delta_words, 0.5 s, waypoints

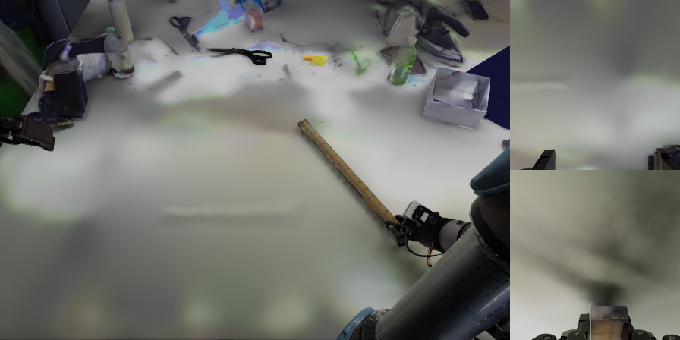R 358 808 464, -35 71 61, -87 0 -49, 31. L -370 422 386, 2 89 46, -100 1 3, 88. Camera 842, 0 79 62, 100 0 0

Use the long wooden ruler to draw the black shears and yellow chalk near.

R up 115 away 44 tipaway 2 ccw 10 tipleft 1 close 30
